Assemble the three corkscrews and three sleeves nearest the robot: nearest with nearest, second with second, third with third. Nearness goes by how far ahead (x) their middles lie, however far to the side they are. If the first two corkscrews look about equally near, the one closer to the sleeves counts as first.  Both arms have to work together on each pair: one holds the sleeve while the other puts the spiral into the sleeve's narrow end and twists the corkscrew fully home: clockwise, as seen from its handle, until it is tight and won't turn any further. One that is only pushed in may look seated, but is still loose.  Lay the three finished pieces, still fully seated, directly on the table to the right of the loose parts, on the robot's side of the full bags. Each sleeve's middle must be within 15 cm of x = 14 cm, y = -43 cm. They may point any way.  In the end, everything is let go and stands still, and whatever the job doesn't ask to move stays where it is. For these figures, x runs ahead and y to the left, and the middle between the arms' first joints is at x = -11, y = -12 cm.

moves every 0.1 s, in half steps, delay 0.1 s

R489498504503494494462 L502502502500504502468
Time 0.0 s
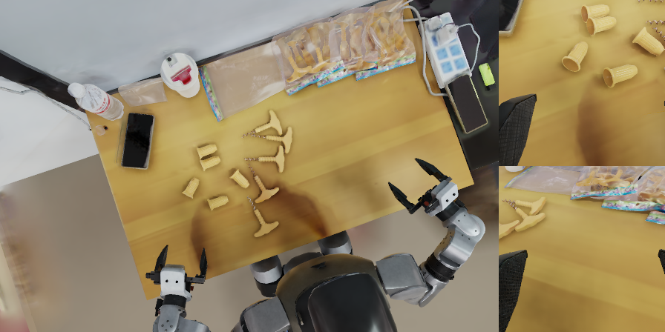C587 R592701258437530572576503565083e603703187 L464702212508560580600497492082e484697152

R478494511507488491462 L503504505500508502468
R472492514510482485476 L503506507499512504481
R470492514510482485494 L503508505499512506500
R468494511510482485500 L505508507501512506500e503482482
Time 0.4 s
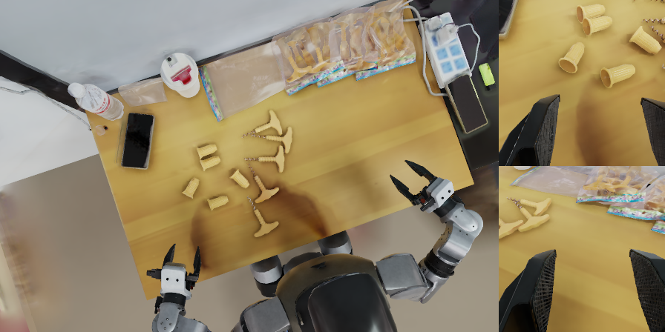C587 R589700259434531568571497570045e603703189 L465703213511560579599498488051e484696151

R466496509510482485500 L503508507501512506500e501478480
R467498507510480485500e515490510 L509504509501514504500
R467498507510480485500e517488511 L506502511503514507500
R465498505510482485500 L507506509501514506500
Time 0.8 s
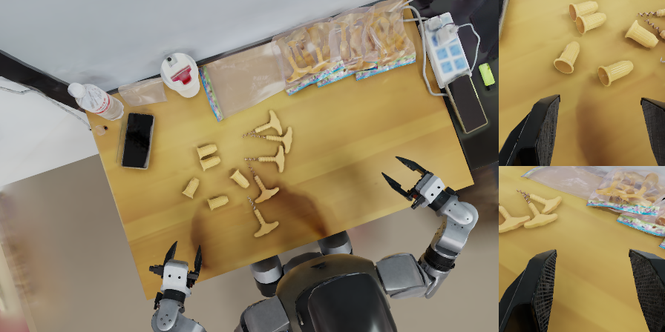C587 R583699261429533562562487577045e605702192 L465705214515560578598500481051e485694149

R465498503510482487500 L505508509499514506500
R463500503510482485500 L505508509499512506500
R465500503510482485500 L503508509499512508500
R465502501510482485500 L503508509499512508500e495486493
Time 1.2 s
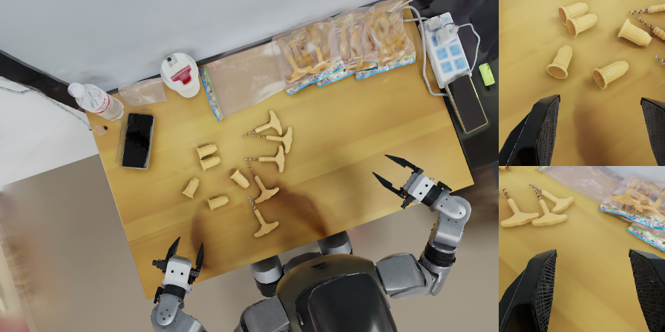C587 R577699261425536556552478583045e607701194 L467706215520560577597502474051e484694150

R466502499512482486500 L503508507499512508500e493484493
R464504497512480486500 L505506509501512506500
R464502497512480486500 L506504511503512505500
R466504495510482485500 L506506511501512504500
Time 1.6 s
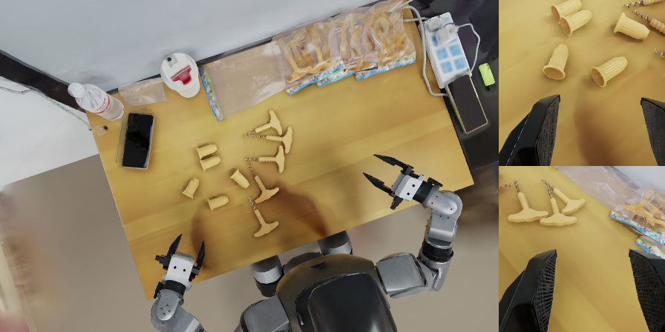C587 R571700261423539550540470586045e608701196 L467708216523561576595505468051e483692149

R466504495510482487500 L505508509501510506500
R464506495512482488500 L503508509499510508500
R464504495512482486500 L503508509499510508500
R467506493512482486500e512488514 L503508509499510508500
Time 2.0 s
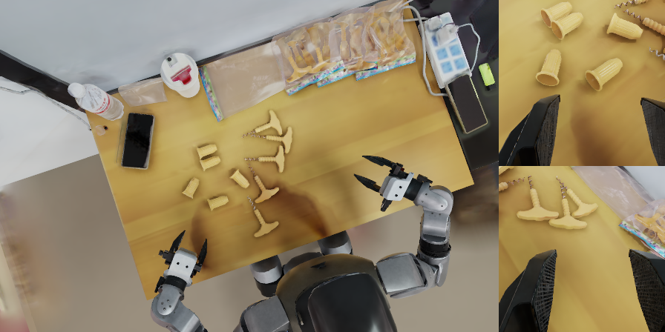C587 R565701260421542544528462588045e609701199 L469709218527561574592506462051e483693150

R467506491512480486500e514488514 L503508509501510506500
R465506489512480488500 L502506510501510508500
R467506491510482487500 L503506509501512508500e490490501
R467506491512482488500 L503508509501512508500e490488501
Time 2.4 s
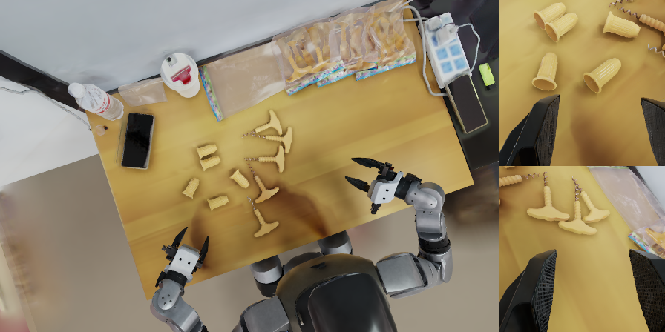C587 R559703259420547536513454588045e610699201 L470711220530562572589509456051e482693151

R467508491512482486500 L505508509501510506500
R467508489512480486500 L506506511501510504500
R467508489512482486500 L504506511501510504500
R470508487510482487500 L502506510501510506500
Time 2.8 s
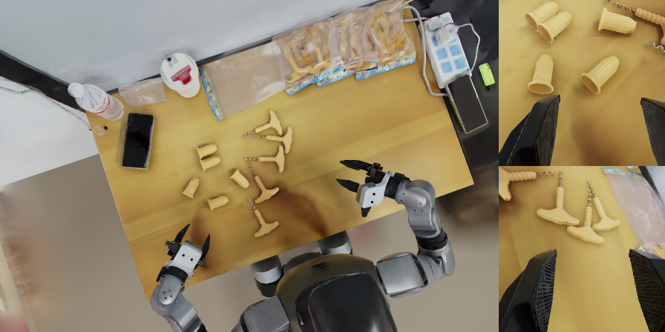C587 R554704257420552531501449586045e611698205 L471713221533563571587510452051e480692151

R470508487510482487500 L503506509501510506500
R470510487510482487500 L503506509501510508500
R469510489512482488500 L503506509501510508500
R470510487512482488500 L505506509499510508500
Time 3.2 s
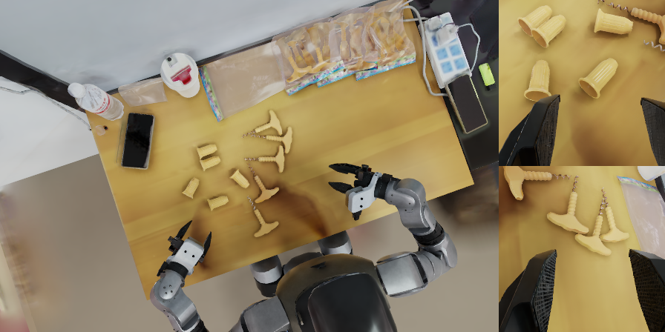C587 R548707254421557525486444582045e612697209 L472715222536563569584512446051e479692153

R470510487512482488500e505484531 L505506509501510506500
R470510485510482485500e505484533 L502508510501510506500
R472512486510482487500 L503508509501510506500
R472510486510484487500 L503508509499510506500
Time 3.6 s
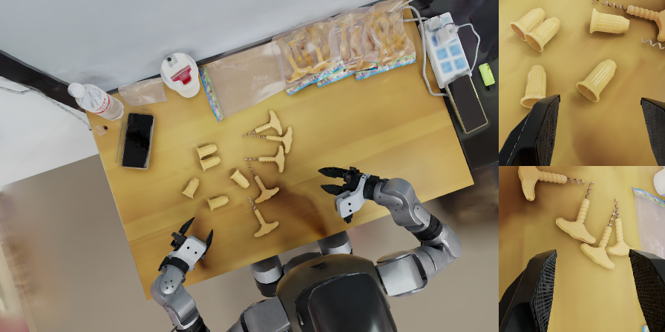C587 R544708252424561520473442577045e612695214 L473716224538563567581513443051e478692154

R474512486510484487500 L503506509501510508500
R472512486512482488500 L503506509501512508500
R474514486510482487500 L503506509501512506500
R474514486510482485500 L503506509501510506500
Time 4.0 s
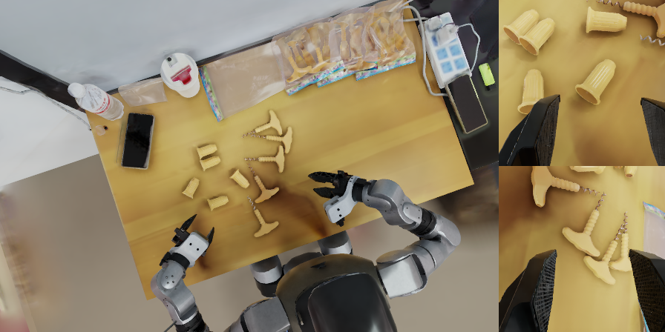C587 R539710250426566516461440570045e611695220 L473718225540564565577514438051e477693155

R474514486510484485500 L505506509501510506500
R474516484510484485500 L505506509501510508500
R476514484510484487500 L503506509501512508500
R476514484510482487500 L503506509501512506500
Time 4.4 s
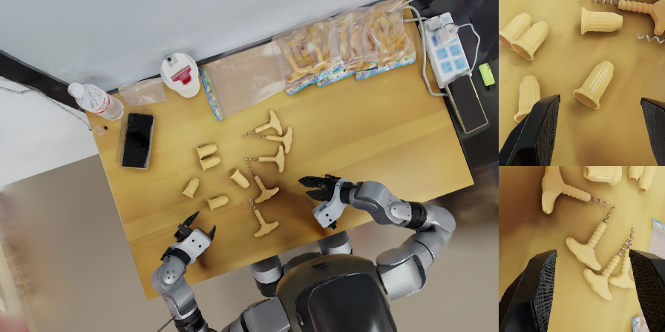C587 R534713247431572511447440560045e607694228 L475720227543565563573516434051e476693157

R476514484512482488500 L503506509501512506500
R476514484512482486500 L505506509501510506500
R476516486510484485500e462514525 L503506509501510508500
R476516486513482484500e460514526 L503506509501510508500
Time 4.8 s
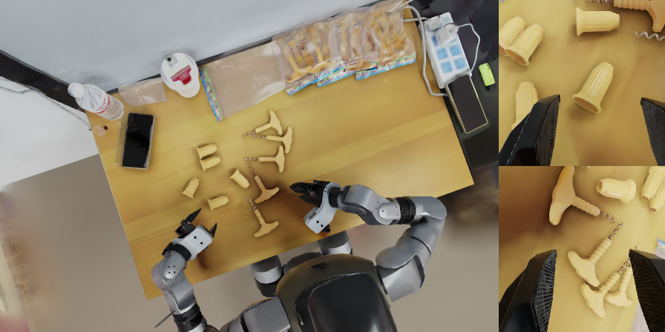C587 R530715244435576508437441551045e602695233 L475721228545566561570517430051e475694159

R477516489515480484500 L503506509501512508500
R479514491517478482500 L503506509501512506500
R478514487515478482500 L503506509501512506500
R478514487515478482500 L503506509501512506500
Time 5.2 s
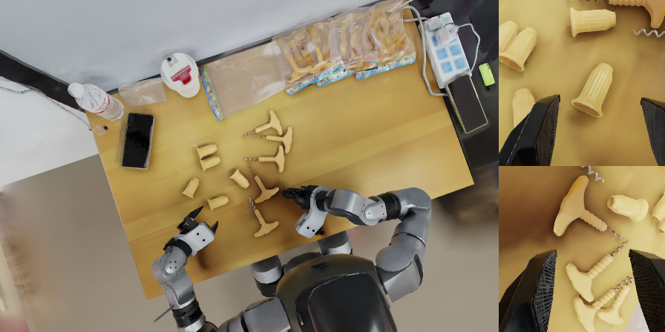C587 R525718240443582505424446536045e594696238 L476723229547567558565518426051e474694161

R478516487515478482500 L503504509501512508500e488490510
R479516489515478482500 L503504509501512508500e488490510
R478514487515476482500e455476534 L502504510503510507500
R478514487516476484500e455472534 L504504511503510505500
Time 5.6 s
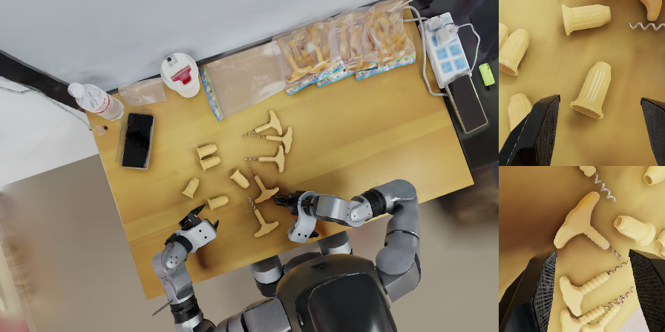C587 R521721237451587504415451522045e587695242 L477725230549569554560519422051e473693163

R480516485515478484500 L502504510503512507500
R479518481513478484500 L503506509503512509500
R480516487515478482500 L503506509501512508500
R477514491517476482500e444466522 L503506509501514508500
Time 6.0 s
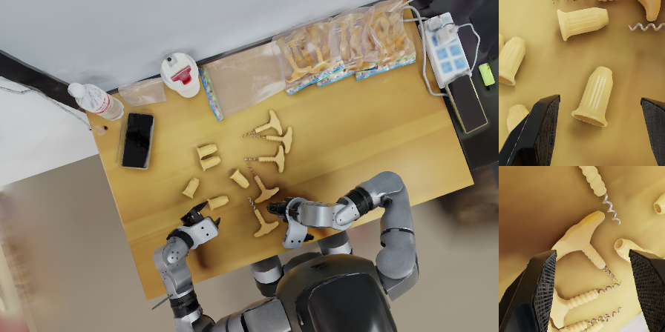C587 R518724233460592504409460506045e578692247 L478727232551569552555521419051e472694165

R479514491517476482500e444458522 L501504508501514506500
R484514487513478484500 L499504506503512507500
R488514486511480483500 L499504506503510507500
R485510492513478484500 L501502506503510507500e491490509
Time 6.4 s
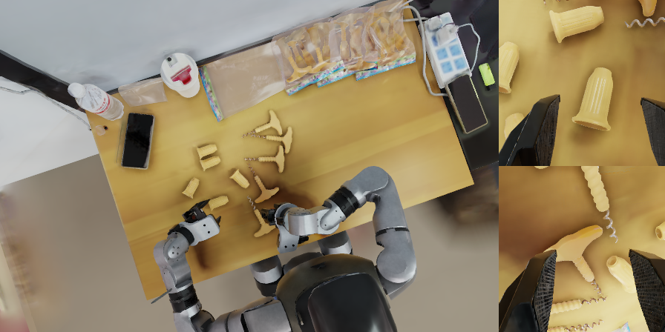C587 R515728231470595507405471488045e568686249 L479729233553570548548522415051e471694168

R485506494514480486500e452460507 L501500506501510506500e488488510
R486506496512482488500e457458506 L501500506503510505500
R491506495510486489500 L502496510504508503500
R491506493505490493500 L501496508504506503500
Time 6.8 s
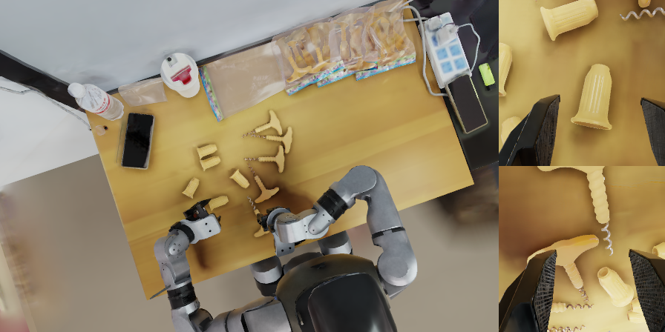C587 R513729229477597510405480475045e562682250 L479730233553572545544523413051e470694169

R486502496507490495500 L501496506503508505500
R486500498509490495500e468468497 L499496506503508505500
R488498500509490495500e468464499 L499496508503506505500
R492500499507492495500 L499498506503506505500
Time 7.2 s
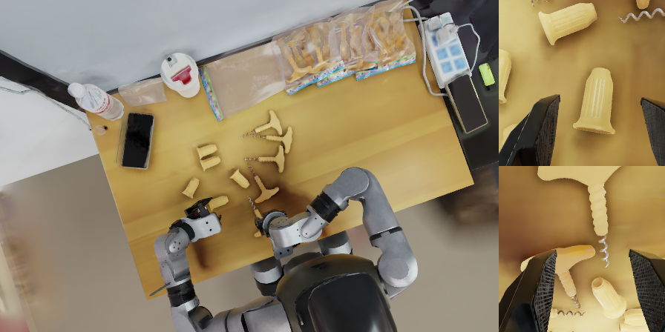C587 R512731227481597513407487466045e557680249 L479730234554572544541523412051e470694170

R490502497505494495500 L499498506503506505500
R488498498507492497500 L499496506504506503500
R488498500507492497500 L501496506504506503500e491488507
R490498501507492497500e479474495 L501496506504506503500e491488507
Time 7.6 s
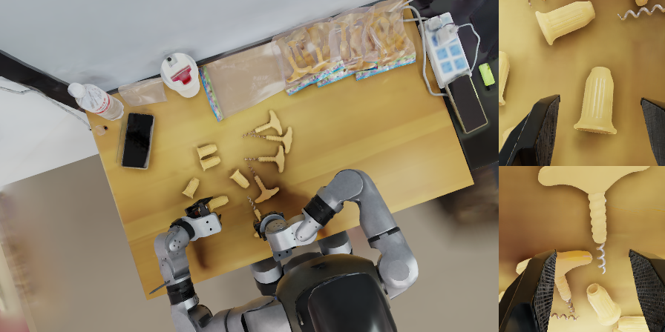C587 R512732226484598513408490463045e553677248 L479731234554573542538523411051e470694171

R488496500507492497500e477470494 L501494506504506503500
R490498499507492497500 L501490510506504501500
R490500497505492497500 L499492510504504503500
R490498499507492497500 L499492508504506503500
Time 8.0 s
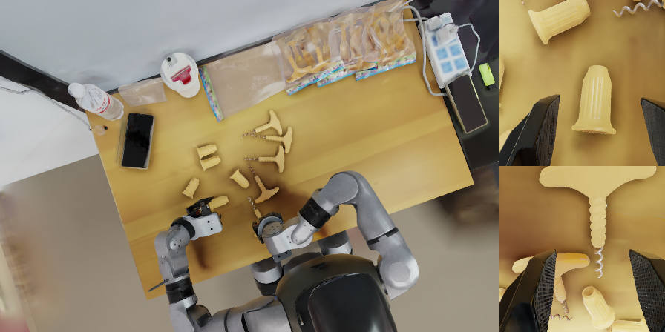C587 R511733225488598515409495458045e550675247 L480732234555573541536524410051e469693172

R488498500507492497500 L499494506504506503500
R488498500507490497500 L499494506503506505500
R490498501507490495500e477478489 L499494506503506505500
R491496503507494497500e483478491 L499494506503506505500
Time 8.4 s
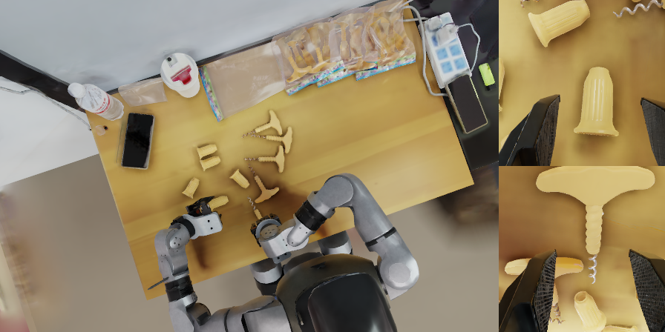C587 R511734224490598517412500452045e548674246 L480732234555573539533524409051e469693173

R493494503 L497494506
R493494503 L497492506
R490492502 L497492506
R490492502 L497494506
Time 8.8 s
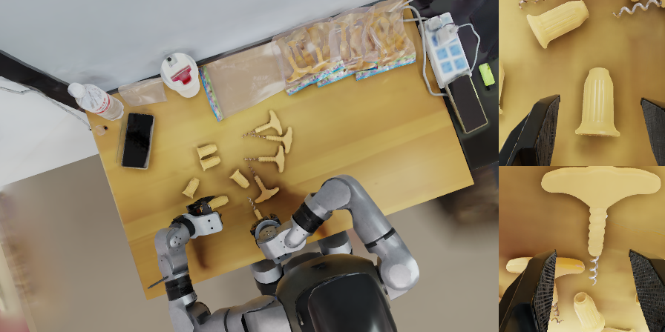C587 R511734224492598518413502451045e546672245 L480732234556574539532524408051e469693173

R491494503 L497494506
R494496501 L498496502
R496496501
hold
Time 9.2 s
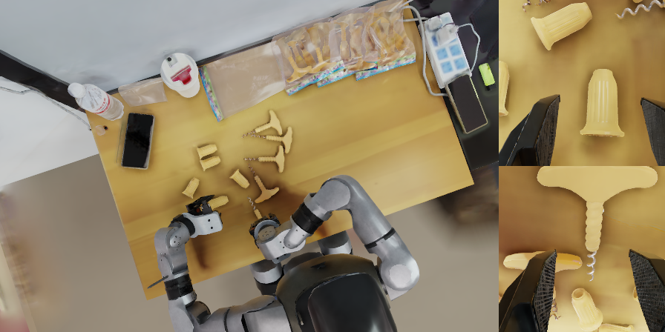C587 R510733225491598519413501451045e546672245 L480731235555574539531526409051e468693173

hold
hold
hold
R500512500500500500488 L506510503500500498487
R500524500500498502488 L511520508500500498487
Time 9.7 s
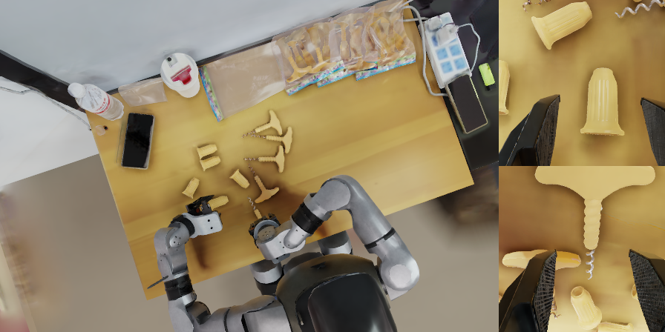C587 R510733225490598519413501451042e546672245 L480732235555574539531526408048e469693173

R502530498500496500493 L513528510500500498493
R502532500 L513532508
R500534500 L513534508
R502532500502496500500 L513532508
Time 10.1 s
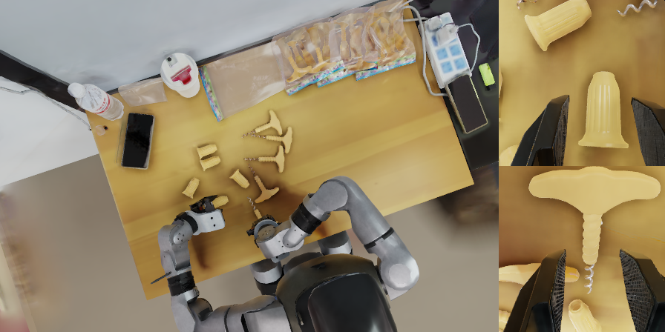C587 R510738224490598518413500451033e546674244 L481736236555573539531526408039e470695175

R502530502 L509530505
R502530502 L507530505
R502524500 L508524503
R502518500 L506518503
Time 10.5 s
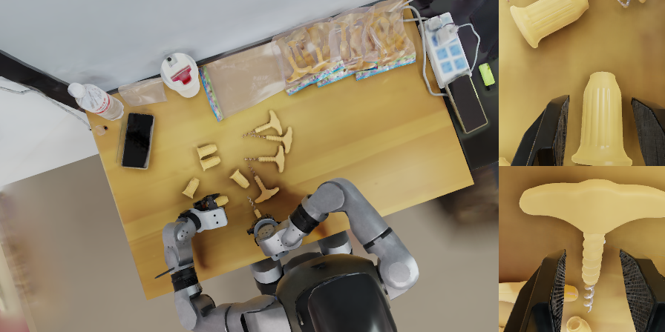C587 R510743224490598518413500450033e545677243 L482741237555574539531526408039e471697176

R502510500 L506510501
R502506500 L506506501
R502504498 L506502503
R502504498 L506502501
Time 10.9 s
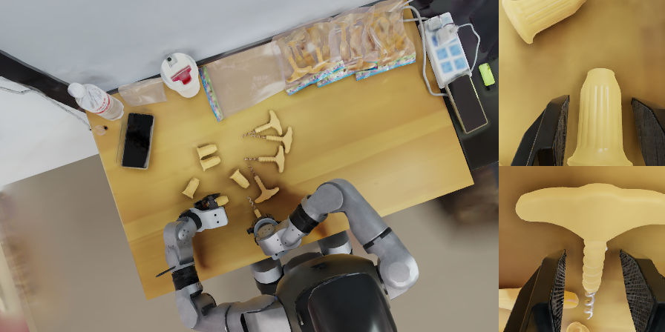C587 R510744224490598519414501450033e545678243 L482742237555574539531526408039e471698177

R502504498 L506502501
R502504498 L506502501
R502504498500498500468 L504502501500502498462
R502504498500500500468 L502502502500502500462
R504504499500500498482 L502500500500500500476
R504504499500500498489 L502500500500500500476
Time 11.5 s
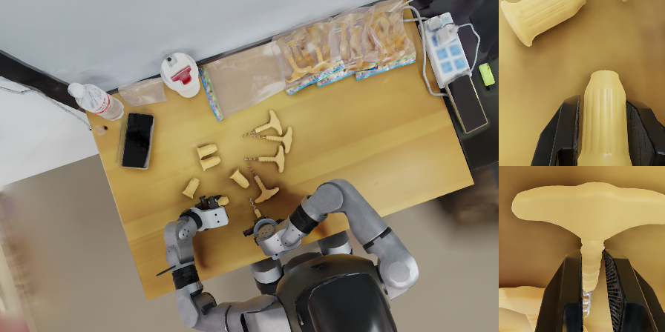C587 R509744224489598519414500449012e545678243 L483742237555573539530526408025e471698177

R504504499500500498489 L500500500500500500476
R504504499500500498489
R504468499 L498462500
R504432499 L500424500
